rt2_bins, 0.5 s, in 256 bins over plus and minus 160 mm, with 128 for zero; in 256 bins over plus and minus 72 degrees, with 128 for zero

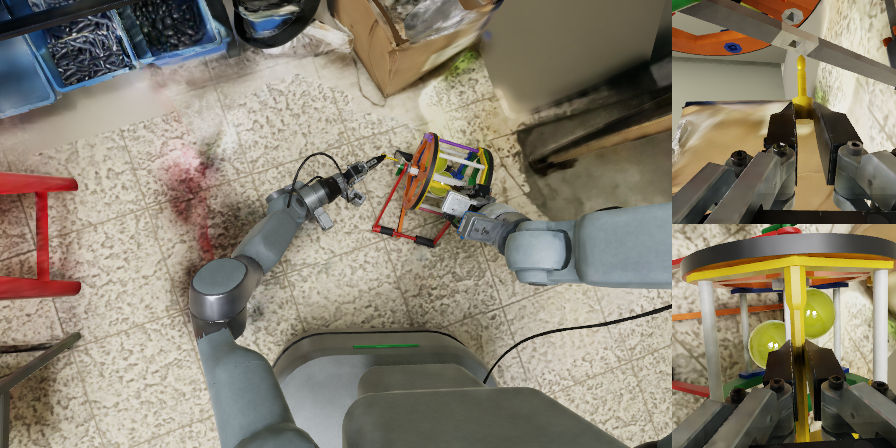R 409 -132 296, 47 10 -88, 87 -23 44, 8. L 512 -11 135, 51 -86 -10, -13 4 -99, 12. Camera 293 200 1105, 5 -9 -100, -1 -100 9

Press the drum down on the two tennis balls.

0 128 128 128 128 128 128 255 127 126 129 128 128 128 255
